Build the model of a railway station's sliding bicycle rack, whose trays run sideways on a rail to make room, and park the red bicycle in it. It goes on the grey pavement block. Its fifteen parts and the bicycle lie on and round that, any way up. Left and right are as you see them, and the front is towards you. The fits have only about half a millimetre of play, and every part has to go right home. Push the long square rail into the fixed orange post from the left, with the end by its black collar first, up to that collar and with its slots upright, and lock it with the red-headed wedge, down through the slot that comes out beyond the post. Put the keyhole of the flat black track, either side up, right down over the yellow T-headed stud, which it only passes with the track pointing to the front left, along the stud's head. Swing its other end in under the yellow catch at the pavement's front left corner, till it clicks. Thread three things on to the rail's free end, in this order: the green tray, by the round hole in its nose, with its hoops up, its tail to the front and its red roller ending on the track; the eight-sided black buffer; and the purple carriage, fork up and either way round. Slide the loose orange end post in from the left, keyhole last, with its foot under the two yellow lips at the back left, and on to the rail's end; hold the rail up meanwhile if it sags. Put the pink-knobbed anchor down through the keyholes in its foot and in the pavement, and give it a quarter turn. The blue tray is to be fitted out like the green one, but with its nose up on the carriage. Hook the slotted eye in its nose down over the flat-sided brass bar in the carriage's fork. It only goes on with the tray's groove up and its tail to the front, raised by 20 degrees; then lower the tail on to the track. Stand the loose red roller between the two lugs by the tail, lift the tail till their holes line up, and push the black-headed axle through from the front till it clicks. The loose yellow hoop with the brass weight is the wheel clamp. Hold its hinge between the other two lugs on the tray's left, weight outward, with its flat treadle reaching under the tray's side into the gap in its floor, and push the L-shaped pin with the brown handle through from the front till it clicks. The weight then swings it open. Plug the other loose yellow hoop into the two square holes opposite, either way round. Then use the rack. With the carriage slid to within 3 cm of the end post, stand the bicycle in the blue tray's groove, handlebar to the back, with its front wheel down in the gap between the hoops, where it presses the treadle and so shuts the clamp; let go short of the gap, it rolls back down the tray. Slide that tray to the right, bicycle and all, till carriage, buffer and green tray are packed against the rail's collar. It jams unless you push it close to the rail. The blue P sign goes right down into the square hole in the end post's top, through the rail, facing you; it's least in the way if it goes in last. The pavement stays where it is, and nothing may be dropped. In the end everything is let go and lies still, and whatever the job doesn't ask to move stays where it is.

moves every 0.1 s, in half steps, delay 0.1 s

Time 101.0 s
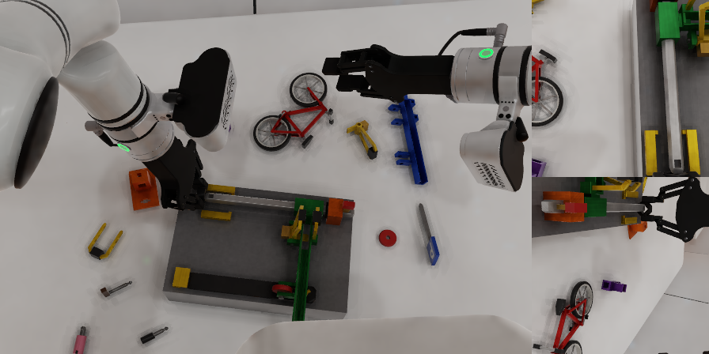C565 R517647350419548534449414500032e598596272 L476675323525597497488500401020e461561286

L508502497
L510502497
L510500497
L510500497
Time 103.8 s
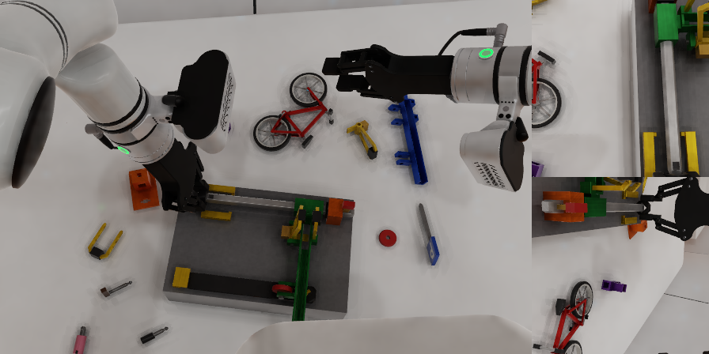C565 R517647350419548534449414500032e598596272 L476676323526596497488500401020e460561286

L504498500
hold
hold
hold
L502498498
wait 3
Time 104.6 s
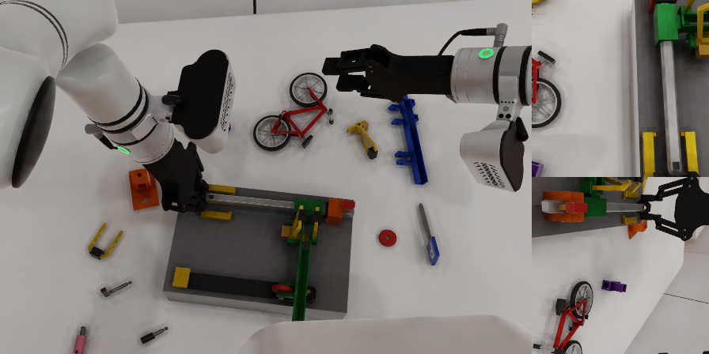C565 R517647350419548534449414500032e598596272 L476676323526596497489500401020e460561286

hold
hold
L502500500
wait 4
L504500500
L506500499
L506500499
L508500499
L508500499
L508500499
L508500499
L508500499
L508500499
L508500499
L508500499
L508500499
L508500499
L508500499
L508500499
L508500499
L508500499
L506500499
L502500498
L502500500
L500500500500500500490
L498500500
L496500502
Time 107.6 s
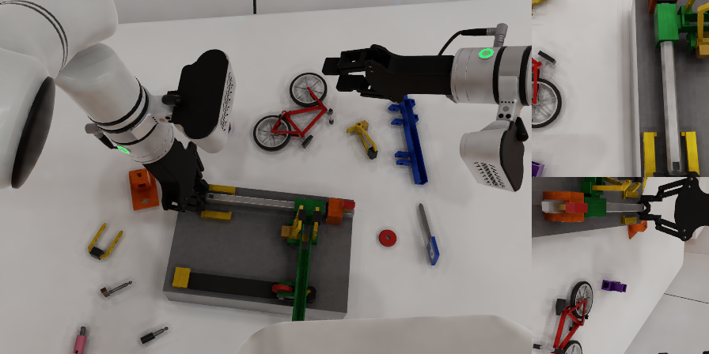C565 R517647350419548534449414500032e598596272 L476676323526596497488500401020e460561286

L494500501
L494500501500500498490
L494500501
L494500501
L494500501
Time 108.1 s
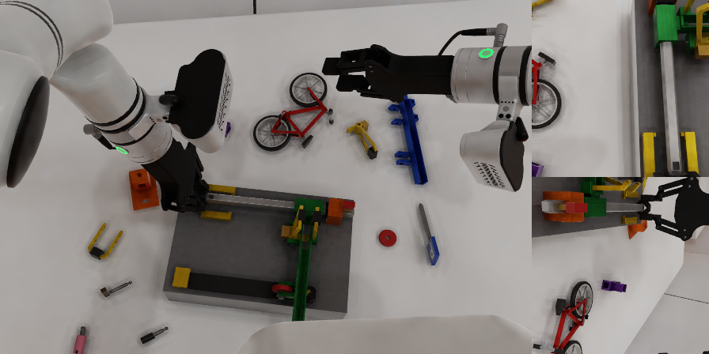C565 R517647350419548534449414500032e598596272 L476676323528596497488500401020e459561286

L494500501
L494500501
L496500502
L496500502
L496500500
L496500500
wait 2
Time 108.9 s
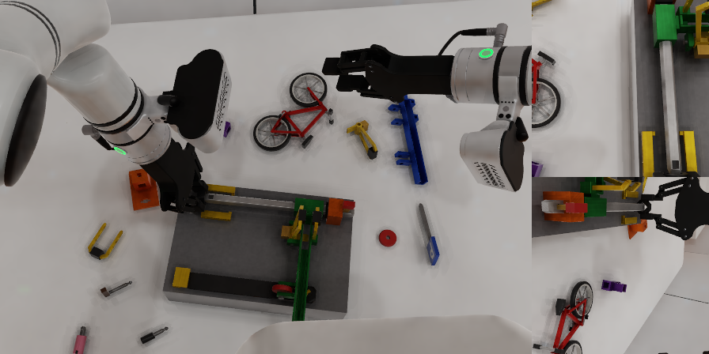C565 R517647350419548534449414500032e598596272 L476676323528596496489500401020e459561286

hold
L498500502
L496500502
L496498502
L496498502
hold
L500500500
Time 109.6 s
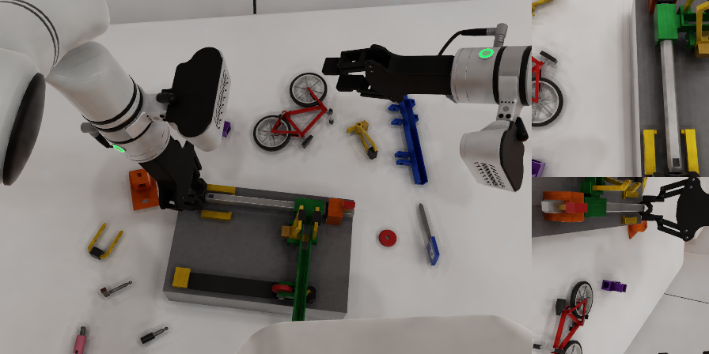C565 R517647350419548534449414500032e598596272 L476675323528596497488500401020e459561286

hold
L502500498
hold
L504502498
L506502501
L506500499
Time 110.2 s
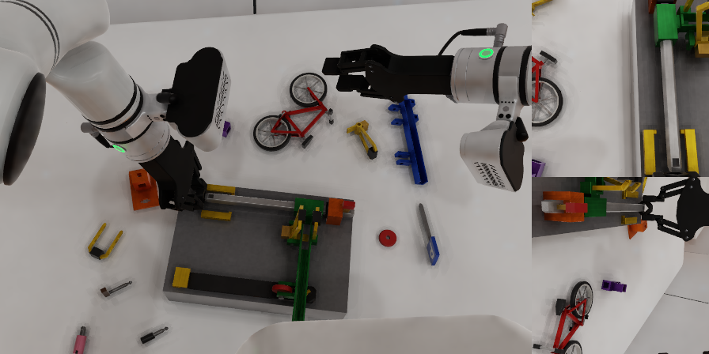C565 R517647350419548534449414500032e598596272 L476675323527596497489500401020e459561286

L506500499
L508500499
L510500499
L510500497
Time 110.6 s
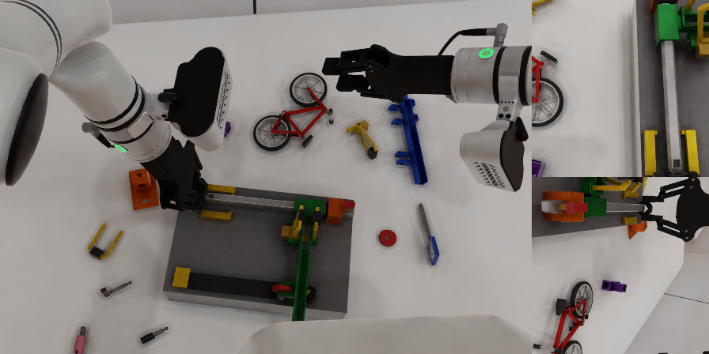C565 R517647350419548534449414500032e598596272 L476675323527596497489500401020e459561286

L510500497
L510500497
L510500497
L510500497
